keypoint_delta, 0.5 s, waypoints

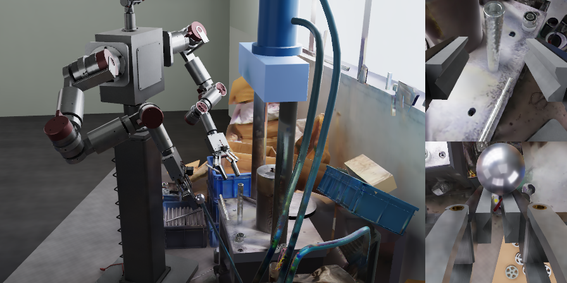R -63 741 1415, 40 92 -1, -1 0 -100, 8. L 81 831 1845, 38 69 -61, -85 0 -53, 50. Camera 1029, 0 34 94, 100 0 0

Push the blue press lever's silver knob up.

R540476500504498496504498505 L500499499497502499504502505
